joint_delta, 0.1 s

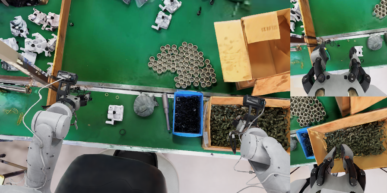R joints -45 9 29 -125 6 35 33, 365 -408 199, 50 -5 -86, -9 -100 1, 14. L joints 96 -79 -88 -134 80 7 -80, 374 249 195, 61 -3 -79, -5 -100 0, 71. Camera 216 -45 1173, 18 3 -98, 15 -99 0

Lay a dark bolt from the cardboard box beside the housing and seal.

R496486505464465488518486 L500500500500500500500501
